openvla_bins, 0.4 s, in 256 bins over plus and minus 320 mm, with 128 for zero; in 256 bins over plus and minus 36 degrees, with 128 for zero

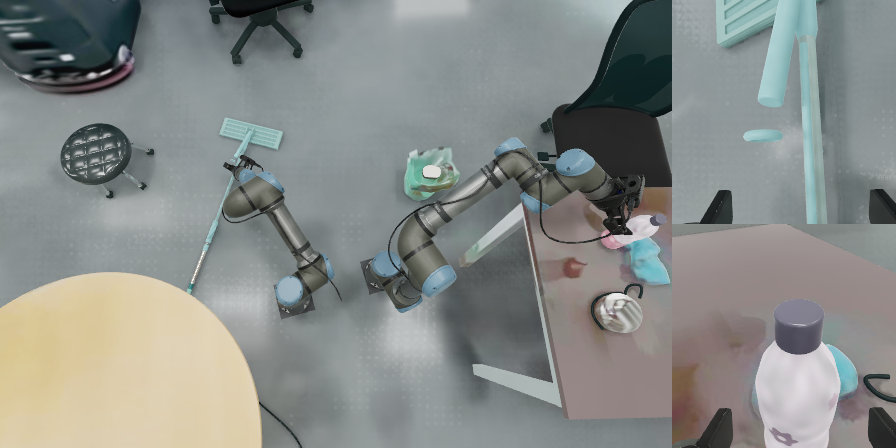R 854 -10 1090, 79 50 35, -41 86 -29, 87. L -556 -302 2084, -42 -27 87, 77 39 50, 87. Camera 1960, 0 -32 -95

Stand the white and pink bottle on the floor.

135 133 131 128 128 128 255 128 128 128 128 128 128 254
